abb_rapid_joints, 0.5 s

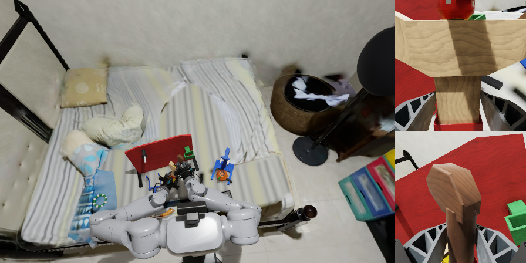R joints -74 -66 28 -109 53 -6 -45, 451 68 335, 91 35 -22, 23 -87 -44, 23. L joints 56 -29 -1 -111 -46 -1 35, 415 116 221, 83 -37 -43, -50 -83 -25, 45. Camera -106 -20 1524, 55 -4 -84, -10 -99 -2
T_ROB_R: MoveAbsJ [-73.7,-65.9,27.9,-108.7,53.4,-5.8,-45.4], vmax, fine, tool0;
T_ROB_R: g_MoveTo 22.8;
T_ROB_L: MoveAbsJ [55.9,-28.8,-1.5,-111.4,-45.6,-1.4,35.3], vmax, fine, tool0;
T_ROB_L: g_MoveTo 44.8;

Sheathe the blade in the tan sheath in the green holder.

T_ROB_R: MoveAbsJ [-73.7,-66.0,27.8,-108.5,53.4,-5.7,-45.5], vmax, fine, tool0;
T_ROB_R: g_MoveTo 0.0;
T_ROB_L: MoveAbsJ [56.4,-26.8,-1.4,-113.8,-45.6,-1.2,35.6], vmax, fine, tool0;
T_ROB_L: g_MoveTo 62.6;
